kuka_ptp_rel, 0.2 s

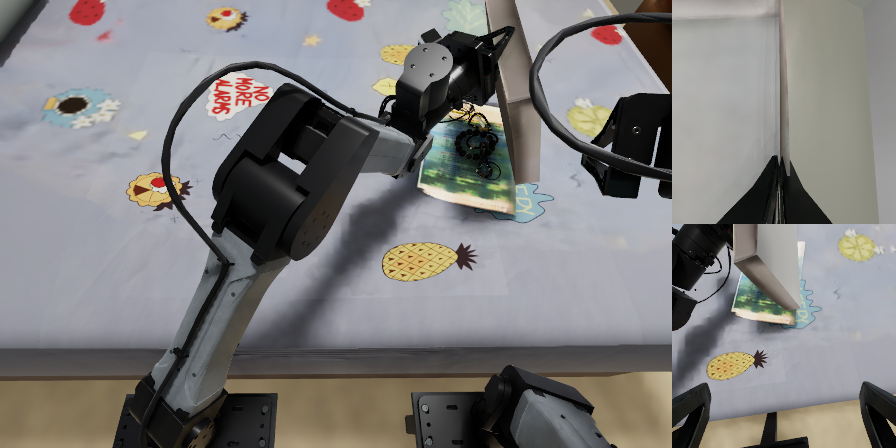R joints -20 56 89 -85 -5 -12, 190 -252 339, 61 -12 -79, -12 -99 5, 98. L joints -39 138 95 60 11 -111, 498 -238 254, 61 -73 30, 5 41 91, 3. Camera -1 20 559, 50 -1 -87, -1 -100 1

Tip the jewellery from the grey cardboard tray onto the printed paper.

L: PTP_REL {A1 -0.40, A2 -2.38, A3 3.61, A4 -12.02, A5 1.99, A6 6.68}
L: GRIP(0.0)
